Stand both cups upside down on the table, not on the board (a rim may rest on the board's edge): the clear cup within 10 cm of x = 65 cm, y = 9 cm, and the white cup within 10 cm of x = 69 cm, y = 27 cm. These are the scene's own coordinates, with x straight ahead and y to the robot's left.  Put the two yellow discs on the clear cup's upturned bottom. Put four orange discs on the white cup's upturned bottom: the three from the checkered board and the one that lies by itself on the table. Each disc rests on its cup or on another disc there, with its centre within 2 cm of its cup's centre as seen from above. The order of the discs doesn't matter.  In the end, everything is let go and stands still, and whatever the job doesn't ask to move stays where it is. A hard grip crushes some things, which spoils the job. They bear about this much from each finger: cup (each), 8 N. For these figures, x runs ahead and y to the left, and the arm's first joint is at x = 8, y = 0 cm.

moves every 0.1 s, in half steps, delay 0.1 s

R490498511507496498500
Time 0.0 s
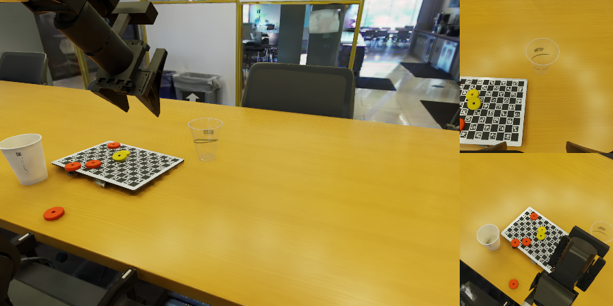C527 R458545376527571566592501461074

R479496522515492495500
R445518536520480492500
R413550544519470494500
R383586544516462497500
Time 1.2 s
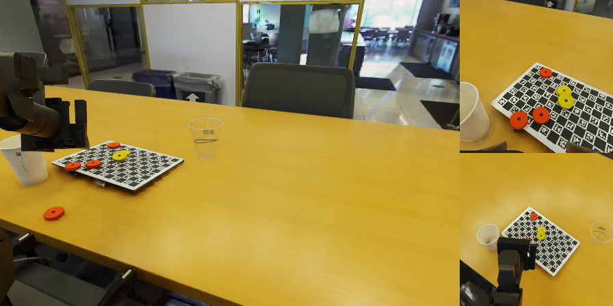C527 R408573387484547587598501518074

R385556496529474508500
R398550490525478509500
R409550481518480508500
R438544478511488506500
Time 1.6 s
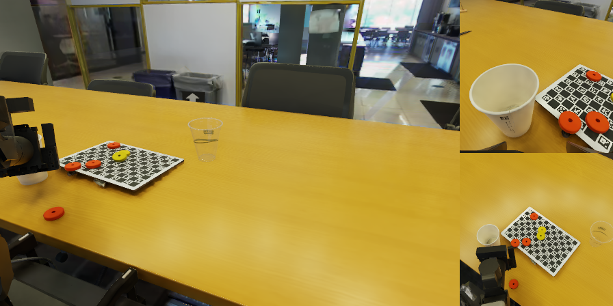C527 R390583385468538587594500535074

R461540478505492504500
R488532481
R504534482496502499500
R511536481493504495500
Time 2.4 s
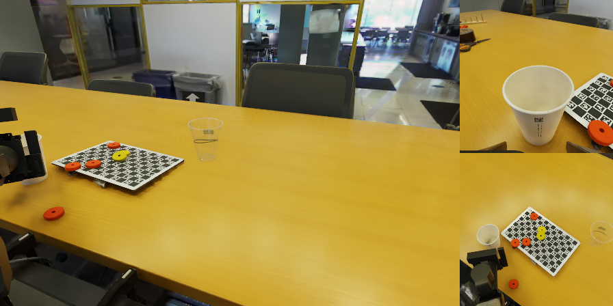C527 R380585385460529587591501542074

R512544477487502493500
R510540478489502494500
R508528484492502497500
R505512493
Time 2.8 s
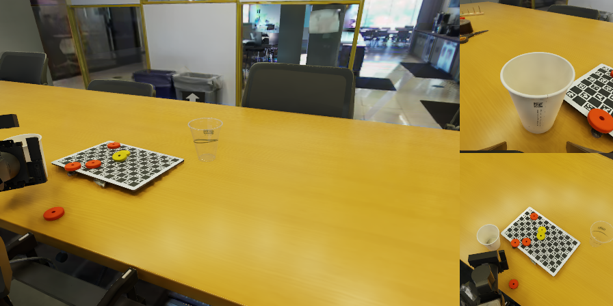C527 R382590382461534586591500542074

hold
hold
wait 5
R497496509504500501500
R493494519506500502500
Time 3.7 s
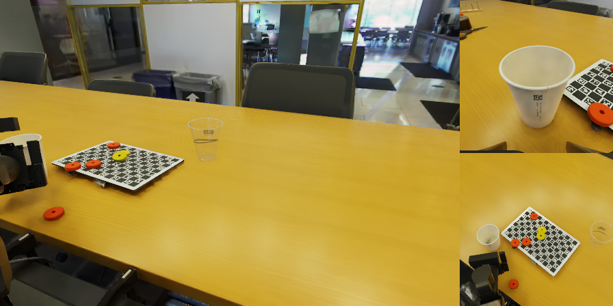C527 R382591382461535585591501541074

R486500533509500503500
R481500548513500505500
R474496563515500505500
R471486572519498507500
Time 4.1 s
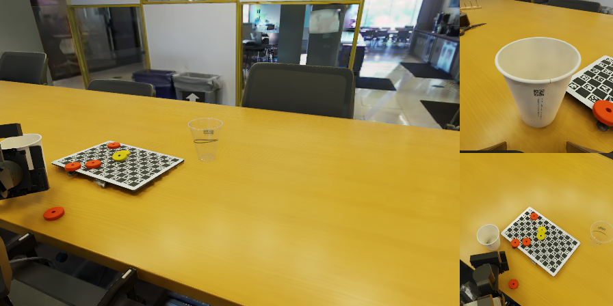C527 R381595384461535585591501541074

R474476569521500507500
R481482561517500506500
R486482546513498505500
R491482539511498504500
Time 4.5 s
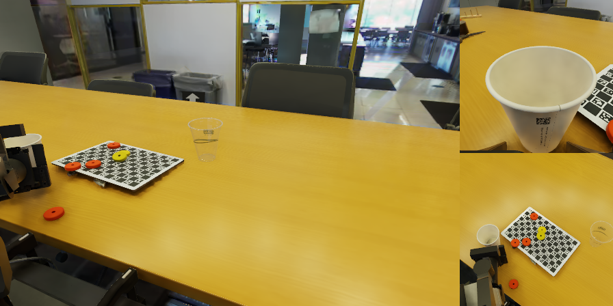C527 R377596391461529587591501541074

R494482530508498501500
R495484521506498500500
R494488517506498500500
R497490516
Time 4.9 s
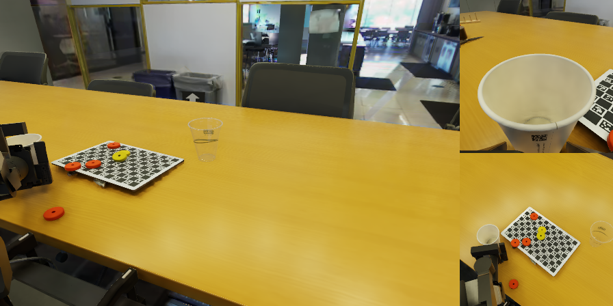C527 R377595394461527588592501540074

R495490515
R497490514
R497492509
R499498504
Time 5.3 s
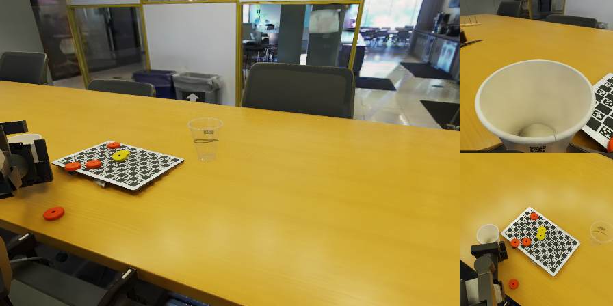C527 R376594396462525589592501540074

hold
hold
hold
hold
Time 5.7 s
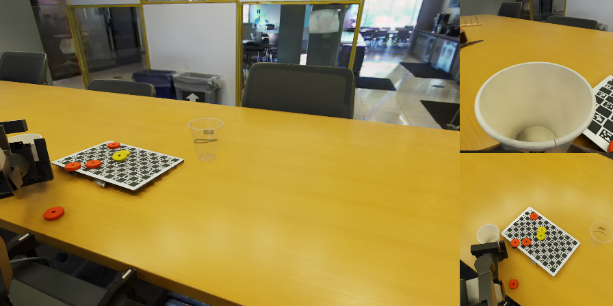C527 R376593396461524589591500540074

hold
hold
R500500500498500499490
R500500500500500500490
hold
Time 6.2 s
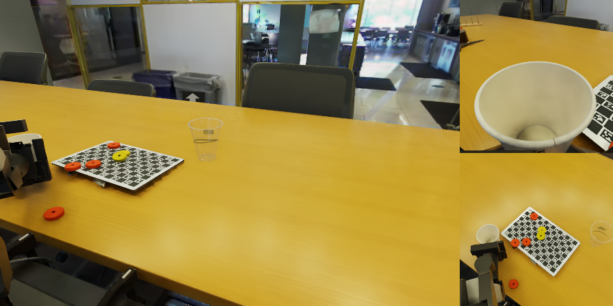C527 R376594396460524589591500541066

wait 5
R499486502502500501500
R496470505505500504500
R498458506504500508500
R499446504503500510500
R507442498492502518500
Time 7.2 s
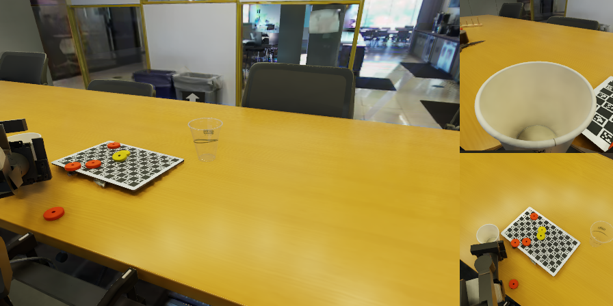C527 R376592396460524589591500541066

R512450489478504522500
R524462479460510529500
R530472470449512531500
R541490455439518534500
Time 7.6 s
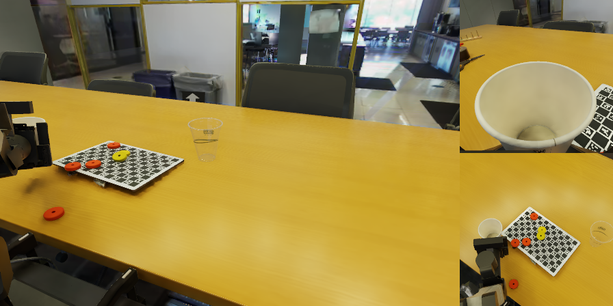C527 R379581397461524589592512537066

R550504443431522535500
R558520431424528537500
R564524425419532537500
R568524420417542539500
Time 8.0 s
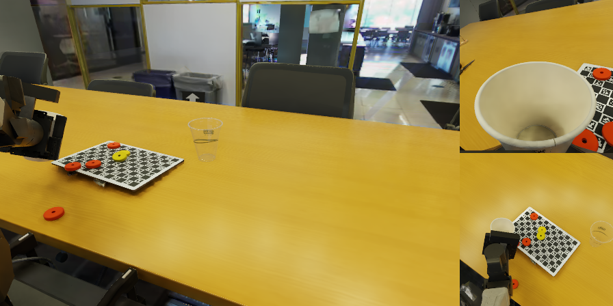C527 R387576394465537586592532523066

R572522415416548541500
R577520408413560544500
R581520401412568546500
R586520394408580546500
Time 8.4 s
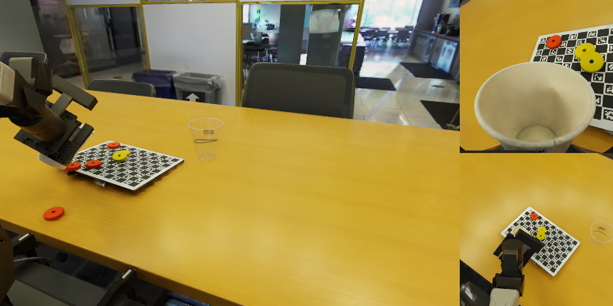C527 R401576387478563575583552481066

R584520387406588545500
R583516383406596545500
R578514381406602545500
R572516385406606544500
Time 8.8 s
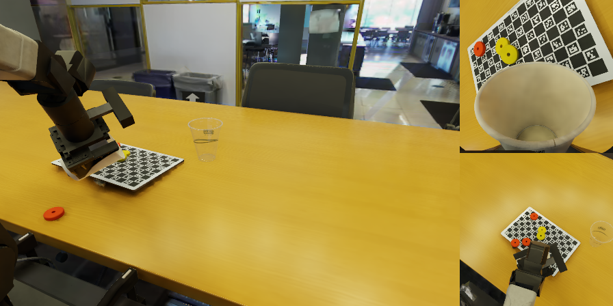C527 R416575379490582556557551436066

R566516390409606542500
R549520407424590535500
R536524426440574528500
R513536445459548520500
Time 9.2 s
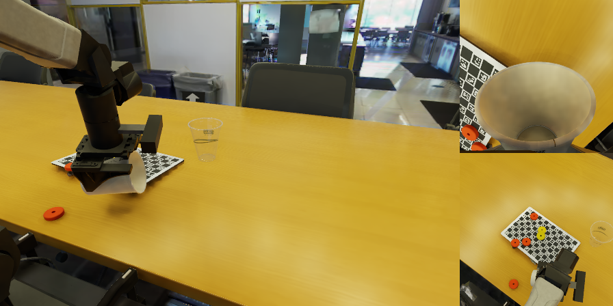C527 R431577369493597524505525403066

R501544460473530512500
R491538471483516507500
R486536472485510505500
R488526475488508504500
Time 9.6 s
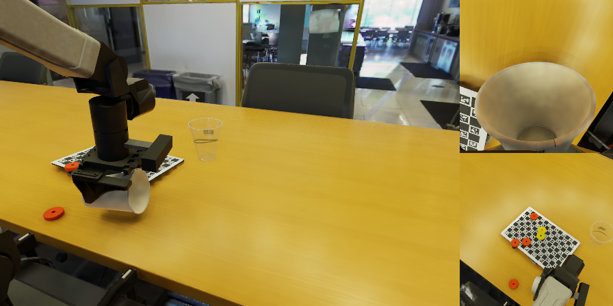C527 R434582364489599510486509401066

R488518479490506503500
R490514482491504501500
R490514482493504502500
R490514482493504502500
R490514482493504502500
R491512482493504502500
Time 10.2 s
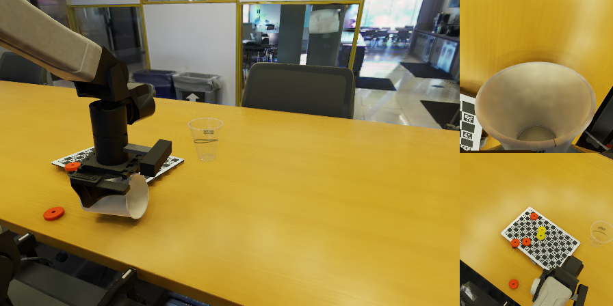C527 R433583363489599508485507401066

R491512484493504502500
R492510487493504502500
R496506492
R498502495
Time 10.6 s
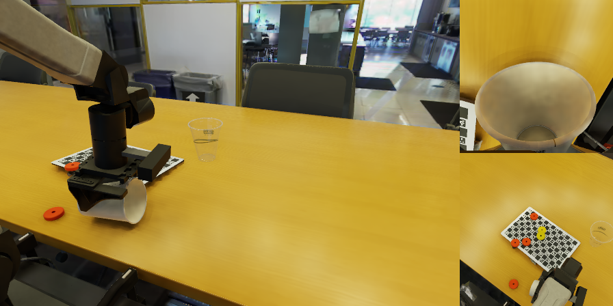C527 R433585362488599506483504402066

R499502496
R499502496
R499502496
R499500496
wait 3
R501502498
R500504500
R500508500
R500512500
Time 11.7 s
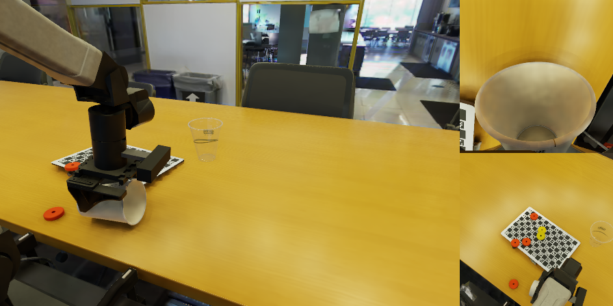C527 R433585362488599506482504402066

R499512502
R501512503
R502508507
R504506508
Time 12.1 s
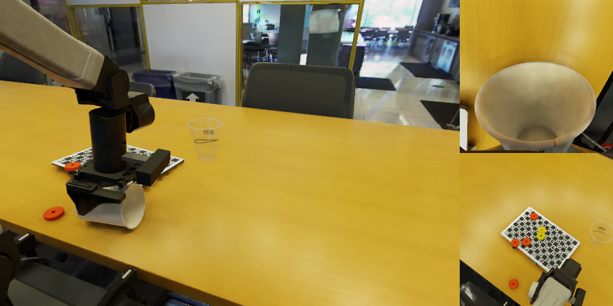C527 R432586361487599504482501402066

R503504510505500498508
R503504510505500498508
R505504510505500498506
R506502513507500498500
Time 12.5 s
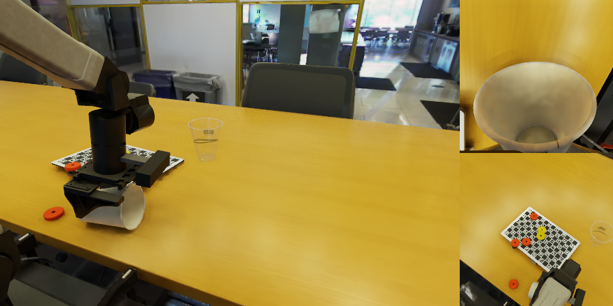C527 R432587360486599503482501402075

R504502512505500498500
R504502508
R504490506
R504478506503500499500
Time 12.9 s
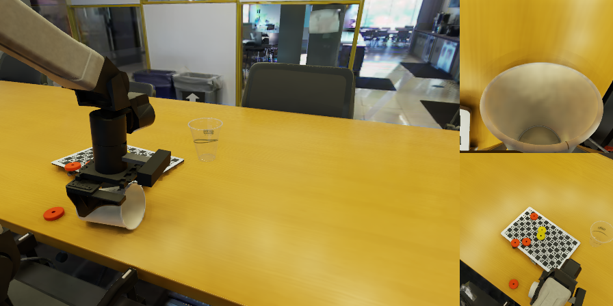C527 R433587361487599505482503402075

R506458500
R507438498504500499500
R508420496508482494500
R506408494512466489500
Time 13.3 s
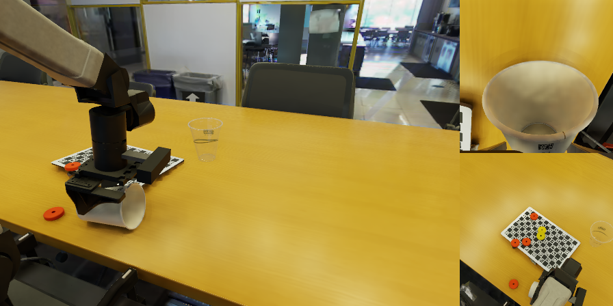C527 R433584361487599505483503402075

R505414491513432481500
R502424488513404475500
R495442483510376472500
R494452481509360469500
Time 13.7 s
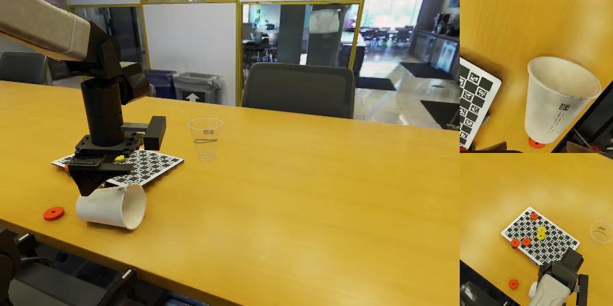C527 R433574363493599510513511402075

R498460480505352468500
R503464484503350467500
R508466488499348468500
R510470491494346468500
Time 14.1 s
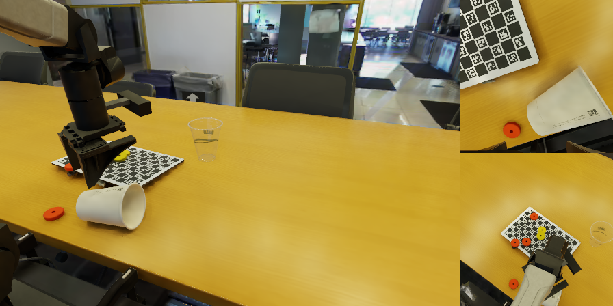C527 R429571361498599512576509435075

R511472493488346468500
R512474496483346469500
R513476498476346471500
R515476501473348469500
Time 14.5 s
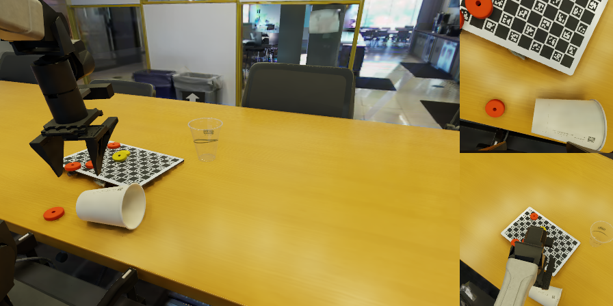C527 R428570359504599510600496505075

R514478503468348472500
R514480503464348470500
R511490504461358474500
R511500504458368475500
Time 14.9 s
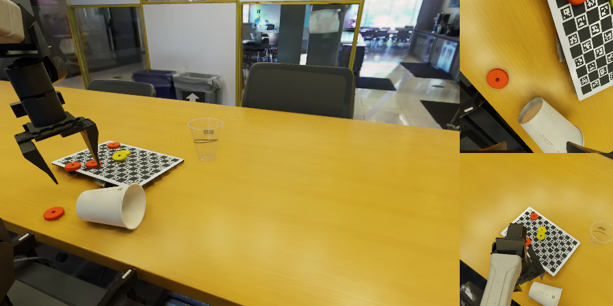C527 R429569359510599503576490565075

R512518502465398479500
R513530498472424484500
R519530494481454489500
R517524500490474492500
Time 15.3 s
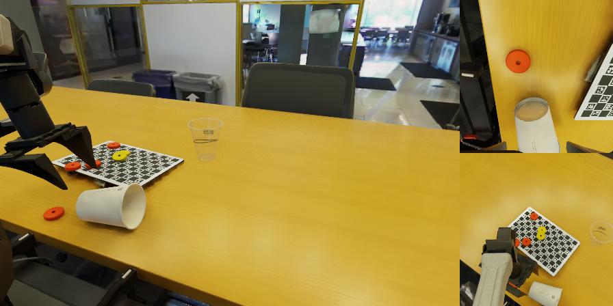C527 R430572360520598495528499596075

R512512502493484495500
R508504501495490496500
R506500500495492496500
R506498500497494497500
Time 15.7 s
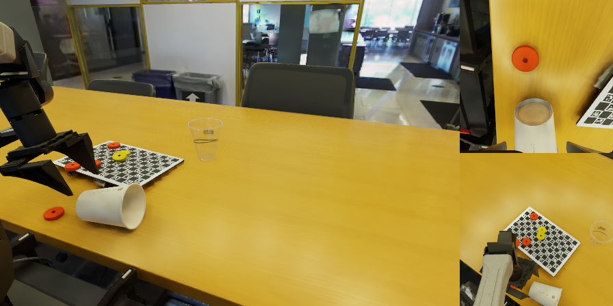C527 R431575359522597493521502598075

R506498500496496499500
R506500500496496499500
R504500499496496499500
R504498499
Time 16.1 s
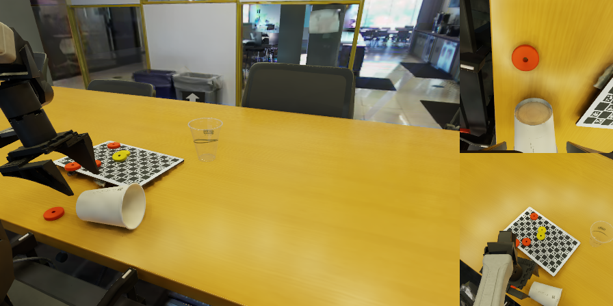C527 R431575360523597493520503598075

R503498499
R503496499
R503496499
R501498498
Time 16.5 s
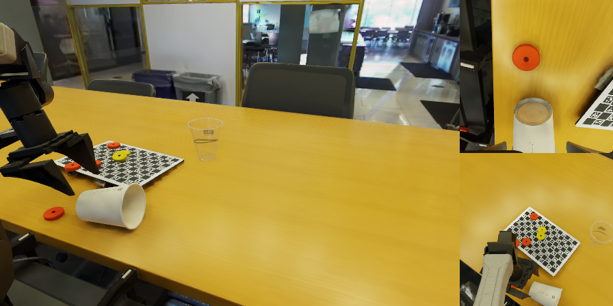C527 R432575360523597493519503598075

R501498498
R502504501
R502510501
R504520499
R506530494
R507532492
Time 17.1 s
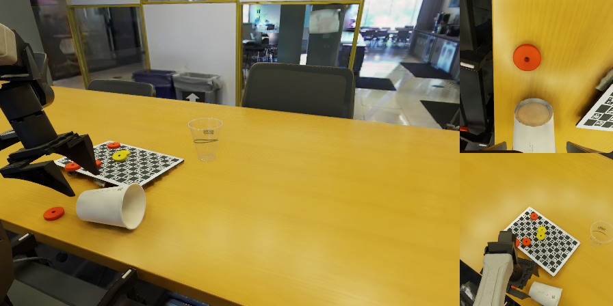C527 R432576359524597491518504598074

R507530492
R504520499
R502512505
R503506510
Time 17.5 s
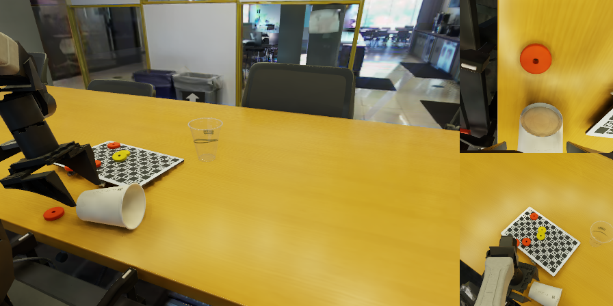C527 R432579357524596489518506598074

R504506508
R502504507
R502504505
R502508505
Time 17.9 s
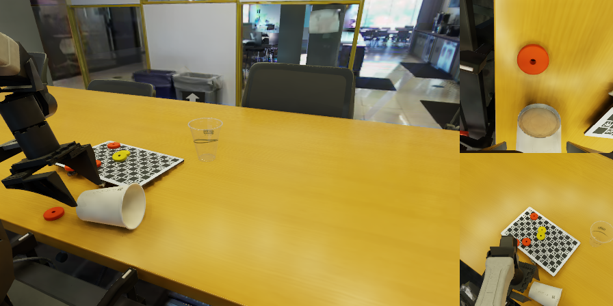C527 R433580358524597490518505598074

R504512506
R506524506
R506534506504498501500
R509542503
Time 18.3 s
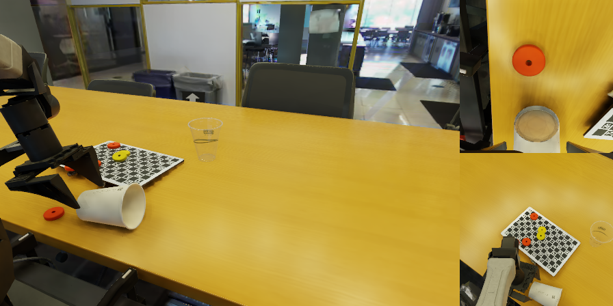C527 R433582358523597492519504598074

R508544501500498500500
R508534503
R505526504500500500500
R502514505
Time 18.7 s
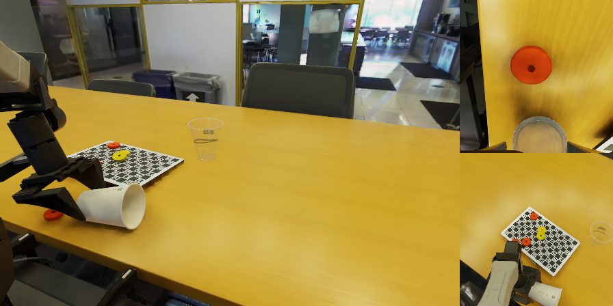C527 R435588357523597491518505598074

R501508504
R499504502
hold
hold
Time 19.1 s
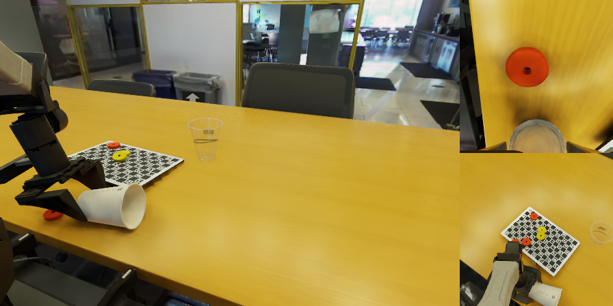C527 R435589358523597492519504598074

hold
hold
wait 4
R500502500500500500489
R500500500500500500489
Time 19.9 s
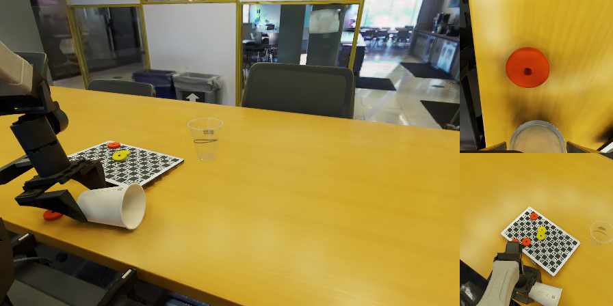C527 R435589358523597491519504598070

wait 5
R499490504506500500500
R499480508512500502500
R496460535528504504500
R494438559545506505500
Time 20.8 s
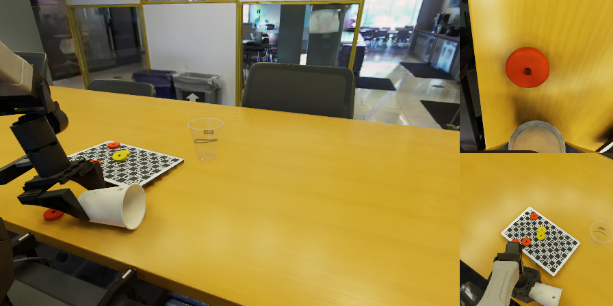C527 R435589358524597492519504598065

R496418596562516505500
R500406621574524507500
R501408649581534509500
R502410664586540513500
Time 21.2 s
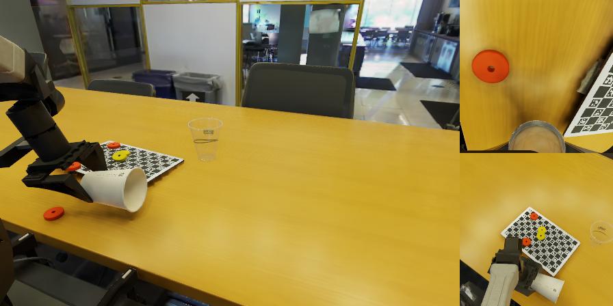C527 R435582368522597513523482596065

R500410670588546522500
R501412674589548529500
R501420674587548537500
R499424673587546543500
